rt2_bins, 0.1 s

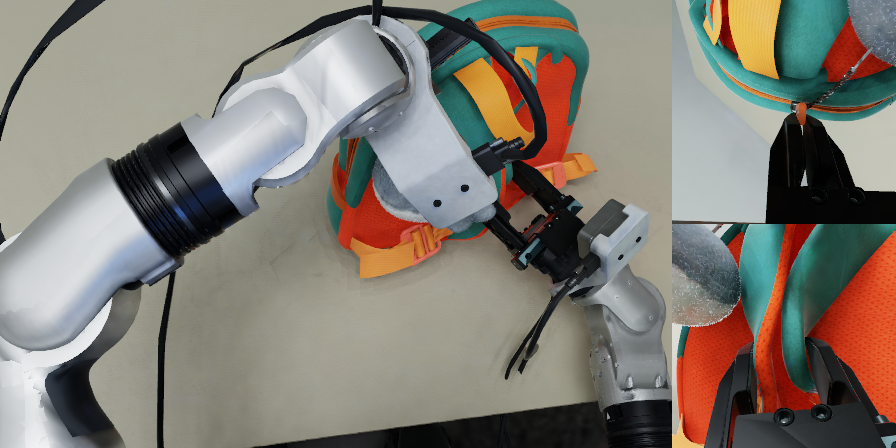R 350 -116 141, 70 68 22, 69 -72 7, 33. L 395 -41 250, 57 -34 -75, -31 76 -57, 4. Camera 100 22 681, 35 0 -93, -1 -100 0

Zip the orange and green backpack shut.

0 128 128 128 128 128 128 254 125 133 125 121 126 128 255
